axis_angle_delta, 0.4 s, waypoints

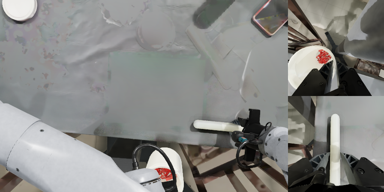R 208 -359 24, 1 33 -94, 100 -5 0, 28. L 91 -106 210, -32 0 -95, -27 96 9, 5. Camera 366 -124 819, -9 4 -99, 4 -100 -5

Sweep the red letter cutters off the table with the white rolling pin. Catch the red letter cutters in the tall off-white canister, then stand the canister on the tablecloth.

right position: -0.1 -1.1 2.8; rotation: 0.20 0.22 0.96 0.2; gripper: 6.2
left position: 9.2 -0.4 -0.3; rotation: -0.02 -0.90 0.43 1.6; gripper: 0.0
